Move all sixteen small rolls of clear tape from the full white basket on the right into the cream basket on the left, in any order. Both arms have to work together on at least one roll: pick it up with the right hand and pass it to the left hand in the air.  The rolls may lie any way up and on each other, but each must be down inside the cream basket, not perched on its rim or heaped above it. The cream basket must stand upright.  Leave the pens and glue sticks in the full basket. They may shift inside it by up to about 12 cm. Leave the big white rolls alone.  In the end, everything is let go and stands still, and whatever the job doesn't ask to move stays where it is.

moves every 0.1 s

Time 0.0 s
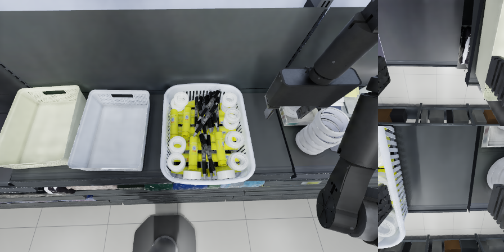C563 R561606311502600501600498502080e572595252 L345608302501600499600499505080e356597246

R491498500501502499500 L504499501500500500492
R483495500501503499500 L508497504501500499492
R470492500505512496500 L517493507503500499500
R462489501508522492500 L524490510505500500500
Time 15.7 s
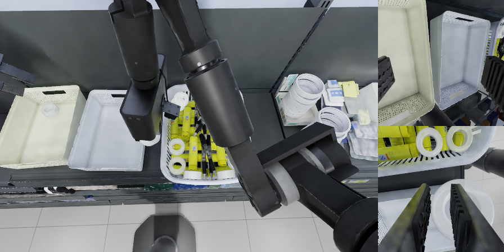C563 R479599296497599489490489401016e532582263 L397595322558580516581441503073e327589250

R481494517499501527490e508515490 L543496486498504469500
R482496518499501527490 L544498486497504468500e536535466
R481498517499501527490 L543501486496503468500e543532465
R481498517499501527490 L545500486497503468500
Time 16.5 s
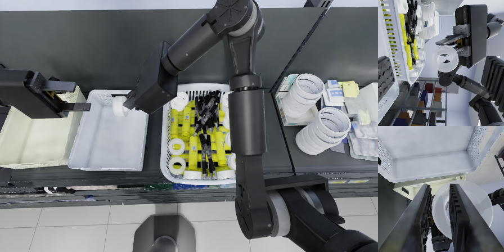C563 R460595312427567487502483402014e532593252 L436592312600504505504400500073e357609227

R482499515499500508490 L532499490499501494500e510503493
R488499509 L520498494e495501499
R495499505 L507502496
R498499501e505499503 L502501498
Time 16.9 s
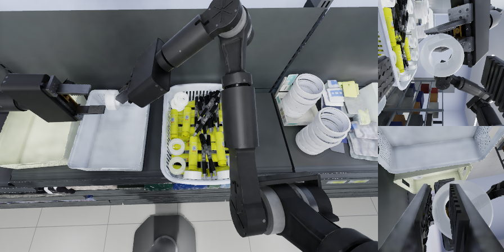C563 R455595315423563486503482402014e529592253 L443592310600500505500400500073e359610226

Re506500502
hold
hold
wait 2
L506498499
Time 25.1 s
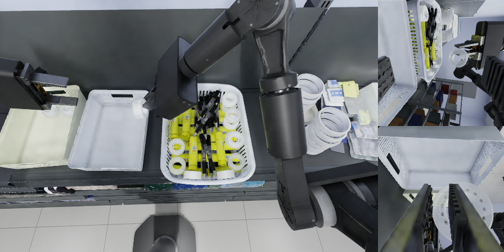C563 R470594311433574499503501400013e552594255 L429592315598520507520402498073e354607232

R456500514499500519490e466512485 L537501485497502477500
R461500512498500510490e465501495 L539502485498502484500e518508482
R470497509499500505490 L529500488499501492500e502505491
R481498505 L517504491
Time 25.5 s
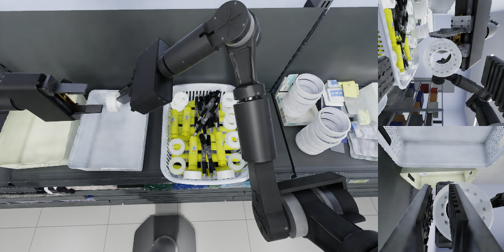C563 R457595314423564497503499400013e541596251 L442592311600499505499400500073e362610226

R492499503 L507501496
R498500501 L503500498e496500501
Le495500501
hold
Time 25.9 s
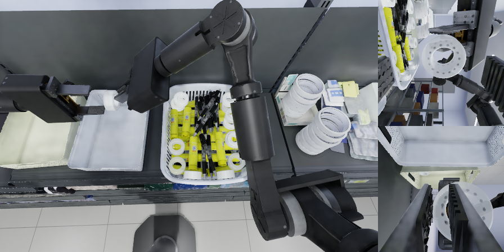C563 R455595315423564497503499400013e540595252 L443592310600500505500400500073e361610225

hold
hold
L504499499
L508498499
L513497498e493499504
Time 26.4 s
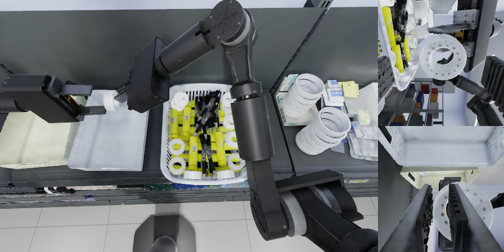C563 R455595315423564497503499400013e540595252 L446591310600500505500400500073e361610225

L517496498e492499505
L515500497
L515500499
L511499500500501500490
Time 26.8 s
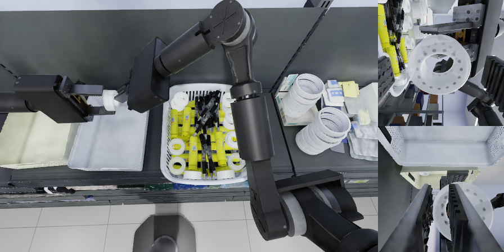C563 R455595315423564497503499400013e540595252 L451591310600500505500400500070e360610226

L508499499500501500490e488498506
L503499500500500500473e482499506
L499503499500500501476
L499502500500500501489
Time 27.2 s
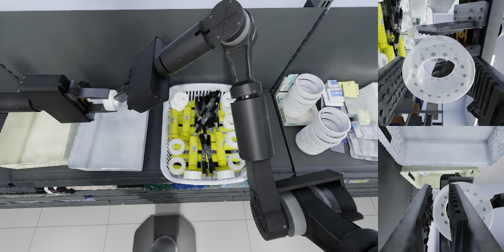C563 R455595315423564497503499400013e540595252 L453591309600500505500400500048e357609227

L500501500500500500493
L500500500500500500493
L500500500500500500493
R500500500500500500514
R500500500500500500514
R508500499500500500507 L492500500
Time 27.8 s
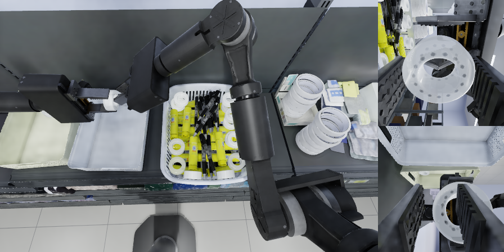C563 R455594315423564497503499400026e541595252 L453591309600500505500400500048e355609228

R516500498 L484500501e482499502
R534504494499501492500 L467503504500500508490e466496507
R549507490499502484500 L452506506500499516490
R551507489499502476526 L449503508501499523490
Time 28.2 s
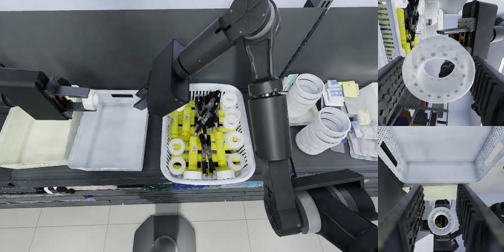C563 R470597312434575497501497400033e548594254 L438592311599515505515401503048e343606231

R548506489498503470526 L451504508500499529490
R546503490499502469511e510477523 L452502509501499531490
R546502490499502469500e507477521 L451501509501499531490
R544502489498502470500 L452501509501500530490e473464534
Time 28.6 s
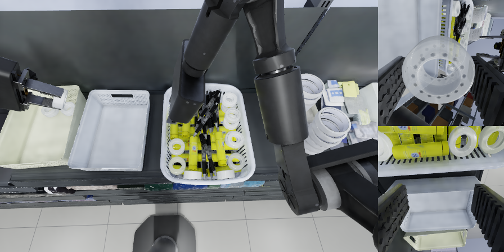C563 R490600307475597496496495400052e553586263 L418594313582557505556418506048e325594243

R544503488498502470500 L452501510501500530490e480463534
R545504488498502469500 L454502510500499530490
R545505488498502469500 L453504510500499530490
R544507488498502469500 L455508509500499530490
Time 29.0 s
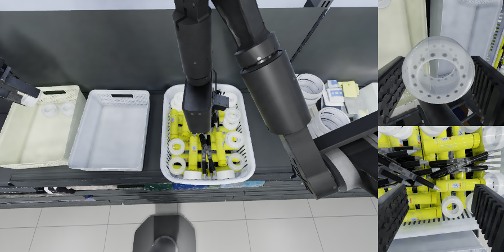C563 R510602302520598495491496401052e556578269 L399597315549587504586450509048e319579255

R544509488498502469500 L456512509500499530490
R545513488498502469500 L460520508500500530490
R546517487498502470500 L463526507500500530490
R538524488498501480500 L474533504499500522490e512498507
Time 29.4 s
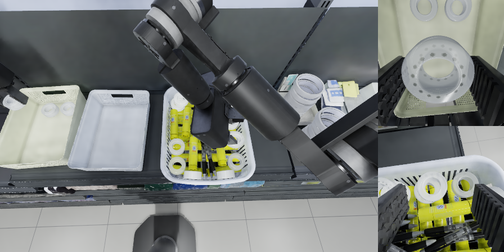C563 R528608298558581492487500401052e560575270 L382607318509600503599491511048e319570262

R529530491499501490500 L485536503499500514490e511510499
R517524495499501496500 L494529500499500506490
R508518496 L499519498
R502509499 L499509499
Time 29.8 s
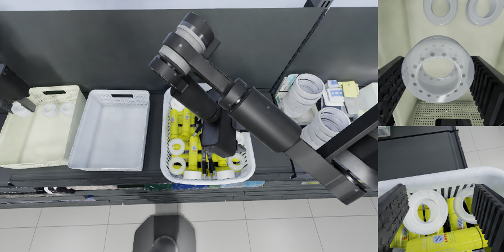C563 R535617296563577491486500401052e564578267 L379617318500600502599500511048e321573262

R501503499 L500503499
hold
hold
R500502500500500500474 L500506500
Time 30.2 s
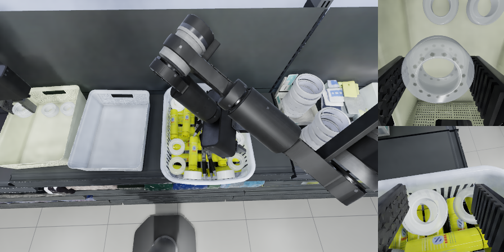C563 R535617296563577491486500401045e564579267 L380617318500600502599500511048e321573261

R499505499500500500474 L499513499
R499508499500500500488 L498523498
R499509499 L499529498
R500510499 L499531498e506519488
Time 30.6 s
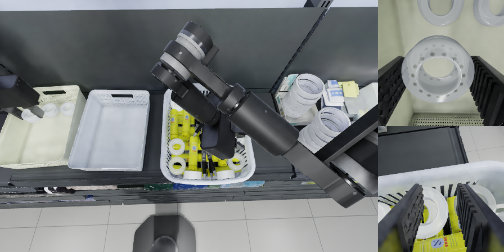C563 R535620296563577491486500401027e565580266 L379627318500600502599500510048e321577259

R500510500 L499531498e507520487
R500508500 L502527497
R500507499 L501523497
R500505499 L500515498
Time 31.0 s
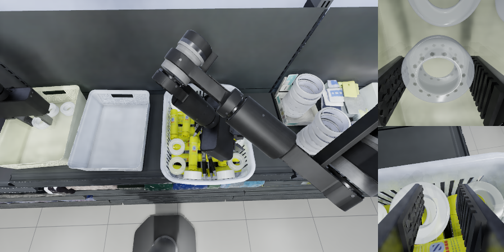C563 R535624296563577491486500401026e565581265 L379637317500600502599500511048e323582255

R500503500 L500509499
R500501500500500500481 L501504500500500500514
R500501500500500500481 L500502500500500500509e504505497
R500500500500500500493 Le504505497
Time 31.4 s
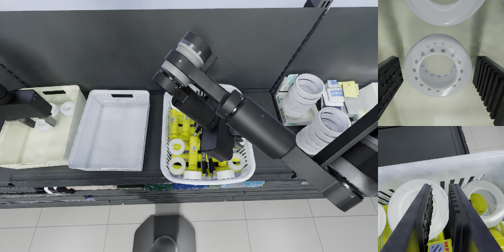C563 R535624296563577491486500401013e564581265 L379639317500600502599500510058e323583254

R500500500500500500495 L502501499
R500500500500500500495
R500500500500500500495
hold
R500493500 L500491500
R500485500 L500483500
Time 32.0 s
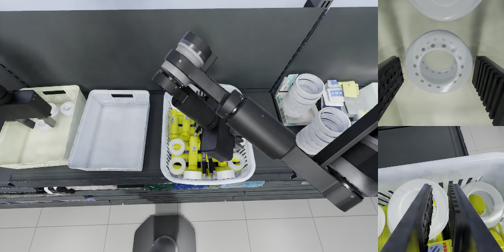C563 R535623295564577490485500401013e564581266 L379637317499600501599501510058e324583255

R498468501501500502490 L501465501
R495454502501500504490 L500449501
R482454506501500514490 L504439502501500496515
R469460509501500523490 L508436502502500491515e505488510
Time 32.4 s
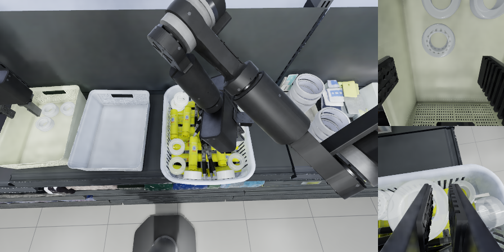C563 R529606296552585490486498401012e563576269 L379616316503600501599497511070e323578258

R461471509501500527490 L516445502502501480505e501501499
R458479509500500528490 L526455500502501471500
R454486509500501529490 L530467497501500469500
R453491510500501530490 L534475496501500468500
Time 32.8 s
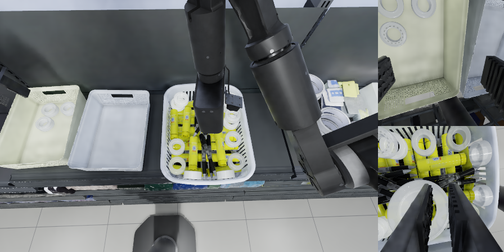C563 R511598300513599490488491401012e557578269 L391598316542590504590457508072e324582255

R453495508500500529490 L538484495501500468500
R453497508499500529490 L540489494501501468500
R453498508499500529490 L542495493500501468500e530538468
R453498508499501529490 L542498494499501469500e537537465
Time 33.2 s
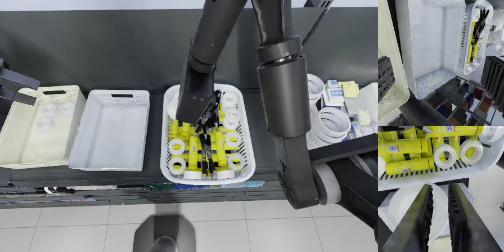C563 R493596303476596489492487401012e551585264 L406593315575566506565425504072e330594245

R453498507499500529490 L544500493499501468500
R453498507499500529490 L544500493500500468500
R452498508499501528490 L545501493499500468500
R451498507499500528490 L547501493499501468500
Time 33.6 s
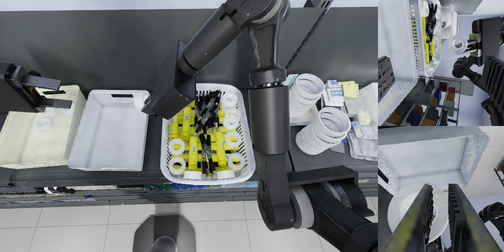C563 R470594307434574488500484401012e542593255 L426592313598518505518402500072e348607231

R455499506499500520490 L546501493499501477500
R460500506498500511490e470502490 L545501493498500486500
R471498504499500505490e478497497 L533500495499500494500
R481497502 L521499496e499500500
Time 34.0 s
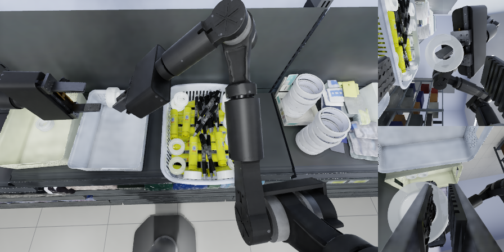C563 R456594308423563486503482402012e532595250 L441592312600500505500400500072e361609226

R492499500 L509499498e491500502
R498500500 L501503498
hold
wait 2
L504499500
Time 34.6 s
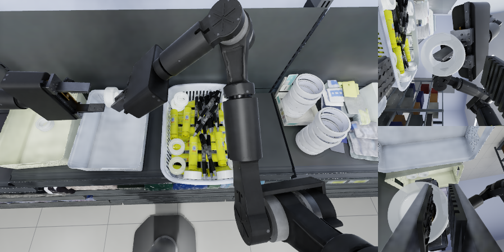C563 R455594308424563486503482402012e532595250 L443592312600500505500400500072e359609227

L509498501
L514498500
L517497500e495498506
L517497499e491498507
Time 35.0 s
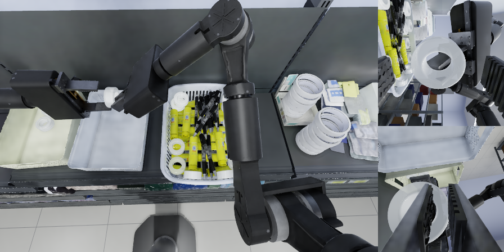C563 R455594308424563486503482402012e532595250 L449591312600500505500400500072e360609228

L514500498
L511500499500501500490
L507500500500500500490
L504500500500500500473e488499504
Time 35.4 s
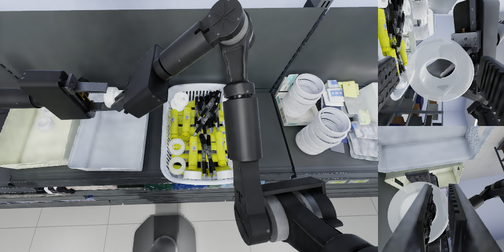C563 R455594308424563486503482402012e532595250 L452591312600500505500400501064e360608229

L502500499500500500476e484499505
L498502500501500501490
L499501500501500500493
L500500500500500500493
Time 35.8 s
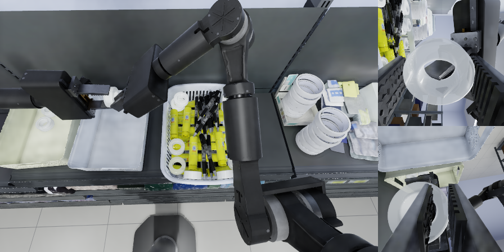C563 R455594308423563486503482402012e532595250 L453591312600500505500400501048e356608230

L500500500500500500493
R500500500500500500515
R500500500500500500515
R508500500500500500507 L492500500
R516501500 L485500501e483499502
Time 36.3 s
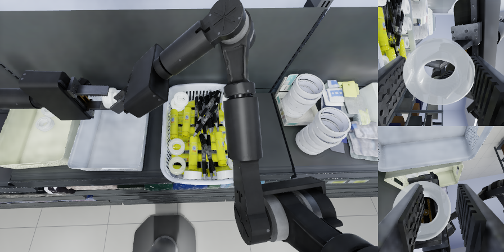C563 R456593308423563486503482402026e533595251 L451591312600500505500400501048e353608230

R533503502500500492500 L470502503500500509490e467495508
R549506504500500484500 L457505506499500518490
R551505506501500476526 L456503508500499524490
R549506506501500470526 L460504507501499529490
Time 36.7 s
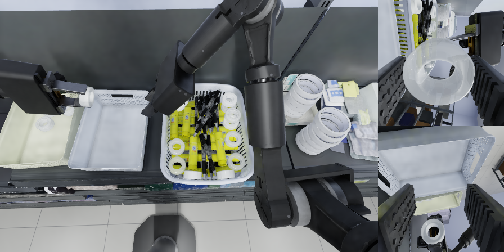C563 R475597309443581486498481402046e542591258 L435593314596527505527404504048e338603236

R547504506502499469511 L462502507501500530490
R547503506502499469500 L462501508501499529490
R547504506501500469500 L462501509501499529490e481466534
R547504505501500469500 L462501508501500530490e488464534
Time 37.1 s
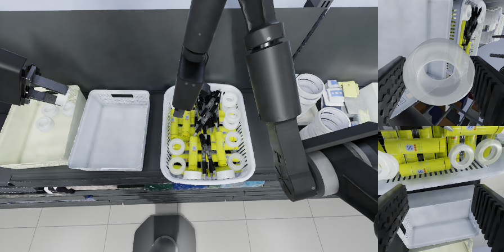C563 R494600312485598488491487401052e549580268 L420595315575566505566425507048e327589249

R546504505501500469500 L464502509500500529490
R546505505500499469500e505479513 L465505509500499529490
R546507505500499469500e503482510 L466510509500499529490
R544509504500500469500 L468514507500500529490
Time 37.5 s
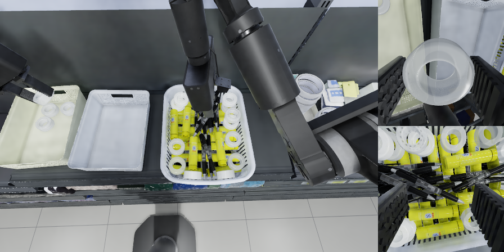C563 R514603314531595490486494401052e552572273 L405599318540591503591460509048e325575261

R545513504500500469500 L472520506500500529490
R546517504500499469500 L477525506500499529490
R538524502500499480500 L485530504500499523490
R529530501500500490500 L491534502499500516490e523510500
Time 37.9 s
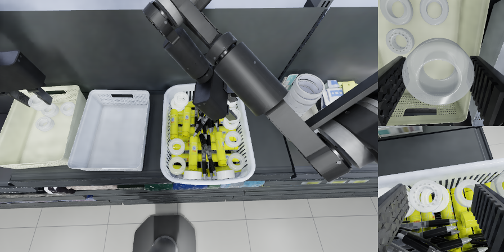C563 R531611316561579492486501401052e554569274 L395611320504600503599496511048e330569268

R517525500500500496500 L495527499499500508490e518518494
R507518499 L503519497
R502508500 L502509499
R500502499 L500503499
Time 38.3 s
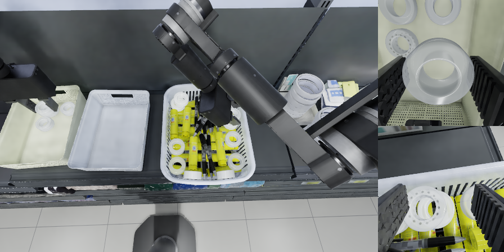C563 R534617316563577492486501401052e556572273 L395617320499600502599501511048e334573266

R500500500
hold
R501503500500500500474 L501506500
R501505500500500500474 L502513500
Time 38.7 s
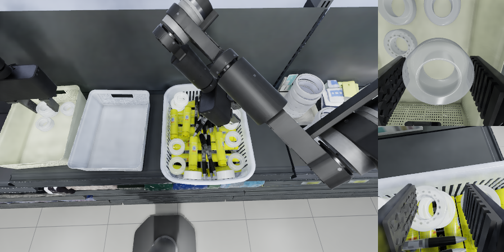C563 R534618317563577492486501401033e556572272 L395619320499600502599500511048e334574265

R501507500500500500488 L502522499
R502509500 L501529499e508520487
R501510500 L501532498e510523485
R500509499 L503532496
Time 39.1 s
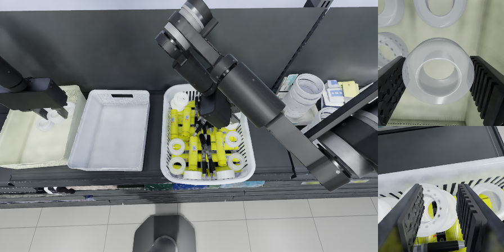C563 R534621317563577492486501401026e557574272 L395630320499600502599501511048e337580262

R500508499 L501527497
R500507500 L500522498
R500504500 L500515499e506511492
R500502500 L500509499e507510493
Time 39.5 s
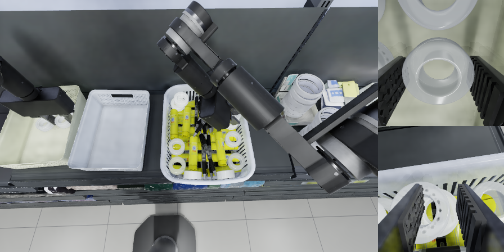C563 R535623317563577492486501401026e557574271 L395638320499600502599501511048e338584259

R500501500500500500481 L502505499500500499514
R500501500500500500481 L501502499500500500509
R500501500500500500493
R500501500500500500493
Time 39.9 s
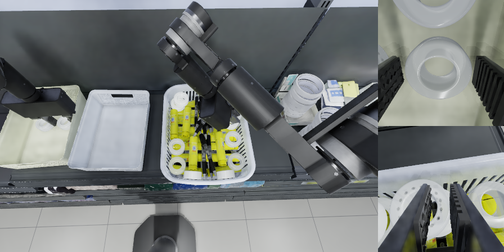C563 R535624317563577492486501401015e557574271 L396639319499600502599501510057e339585258

R500500500500500500493
hold
R500493500 L500492500
R500486500 L500484500
R498469500500500502490 L501465501
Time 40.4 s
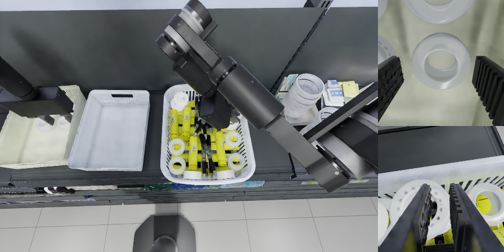C563 R534620316563577491486500401014e557573272 L395634319498600501599501511057e339584259

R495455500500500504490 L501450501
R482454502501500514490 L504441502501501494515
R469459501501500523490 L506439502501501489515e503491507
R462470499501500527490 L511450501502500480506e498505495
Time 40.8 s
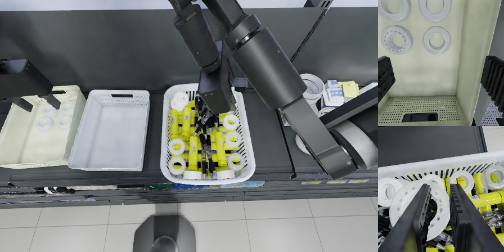C563 R525602315543590491486496401008e557570274 L397611319511599502599489510072e338580262

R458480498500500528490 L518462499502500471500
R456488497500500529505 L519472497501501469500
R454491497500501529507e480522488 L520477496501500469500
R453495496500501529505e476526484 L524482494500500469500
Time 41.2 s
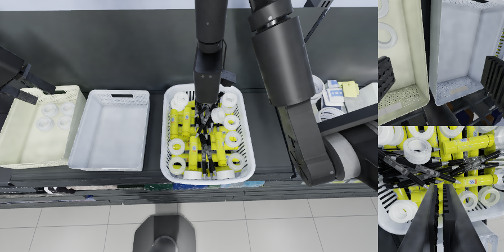C563 R510597314508599490488491401004e553574272 L406599318548587505587451507072e336586256

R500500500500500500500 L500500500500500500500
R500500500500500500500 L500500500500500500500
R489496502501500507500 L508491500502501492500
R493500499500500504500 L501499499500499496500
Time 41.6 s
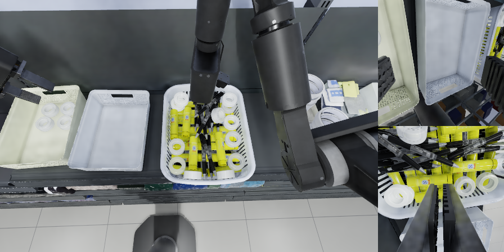C563 R504596314497599489489489401004e550577270 L408597318559581506581441506072e336589253

hold
hold
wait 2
R506502501500500500540
R513504503501501499540
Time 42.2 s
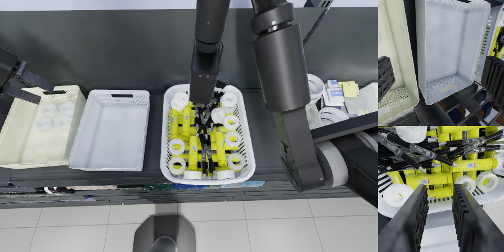C563 R505597314497599490489490401030e551577270 L408597318559581506581441506072e336589253

R525510507506502496532
R538515510509503493512
R543523511511505491500
R543528512512505490500
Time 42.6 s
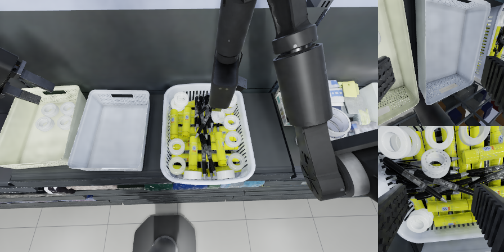C563 R519604319506600505484505401052e562581267 L408597318559581506581441506072e336589253

R531531509507503493500
R520532507503502496500
R509524505e503512489
R502516501e498509492
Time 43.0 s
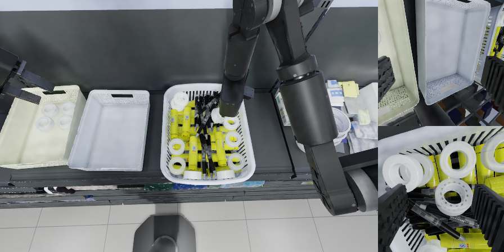C563 R527614323512599510482512402052e568586262 L408597318559581506581441506072e336589253

R499507500
R500502500
hold
hold
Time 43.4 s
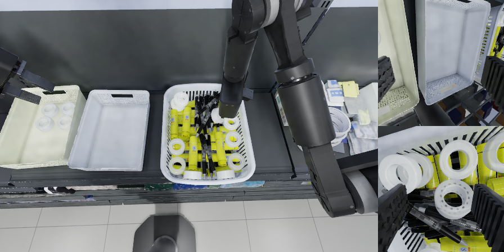C563 R527616323512599510481512402052e568587261 L408597318559581506581441506072e336589253

R500503500501499502474
R501507500501499503474
R501510499501500504488
R500510500501500505500
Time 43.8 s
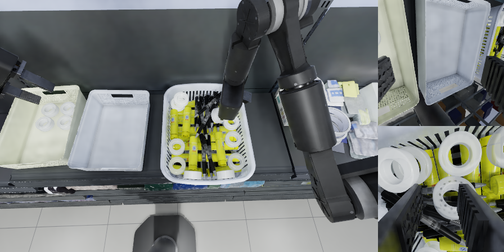C563 R526618323506599511482512402028e569589259 L408597318559581506581441506072e336589253

R501510500501500505500
R500510500501500503500
R498510500
R497509501
